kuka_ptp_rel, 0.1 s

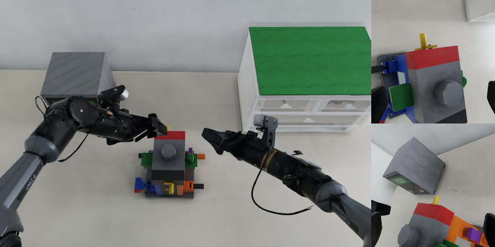R joints 15 89 -39 -58 -42 88, 356 -75 216, 60 74 -30, 35 -58 -73, 99. L joints -15 94 -74 -34 55 3, 354 106 220, 27 -53 -81, -11 -85 52, 99. Camera 4 4 865, 51 0 -86, 1 -100 0

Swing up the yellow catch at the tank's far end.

R: PTP_REL {A1 0.01, A2 -0.04, A3 -0.10, A4 -0.12, A5 0.07, A6 0.17}
R: GRIP(99.2)
L: PTP_REL {A1 -0.05, A2 -0.68, A3 0.43, A4 0.04, A5 0.06, A6 0.08}
